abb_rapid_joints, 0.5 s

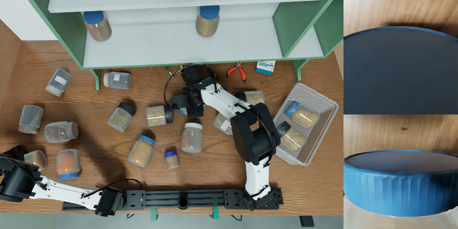R joints 28 123 85 -40 -4 -73, 389 -32 38, 16 17 -97, 96 18 19, 86. L joints 71 133 101 -67 5 -38, 141 630 31, 5 -16 -99, 94 34 0, 83. Camera 22 34 916, 35 1 -94, -1 -100 -2
T_ROB_R: MoveAbsJ [28.4,123.0,85.3,-40.3,-4.3,-73.3], vmax, fine, tool0;
T_ROB_R: g_MoveTo 85.9;
T_ROB_L: MoveAbsJ [70.9,133.2,101.2,-66.6,5.2,-37.6], vmax, fine, tool0;
T_ROB_L: g_MoveTo 82.9;

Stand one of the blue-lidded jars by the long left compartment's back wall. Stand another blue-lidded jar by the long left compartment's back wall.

T_ROB_R: MoveAbsJ [27.9,119.8,87.5,-43.1,-4.6,-72.4], vmax, fine, tool0;
T_ROB_R: g_MoveTo 68.0;
T_ROB_L: MoveAbsJ [70.6,128.6,102.0,-69.9,5.8,-36.7], vmax, fine, tool0;
T_ROB_L: g_MoveTo 68.7;
